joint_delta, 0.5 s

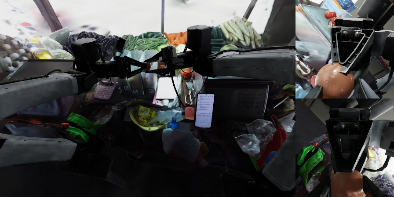R joints 34 106 75 16 -68 -58, 300 82 367, -22 97 -10, 69 22 69, 35. L joints -11 70 41 17 60 -35, 294 103 368, 31 -95 -11, -64 -29 72, 36. Camera -77 3 651, 62 16 -77, 16 -98 -7

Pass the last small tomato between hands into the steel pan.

R371320388342583550498 L700433602032549818505
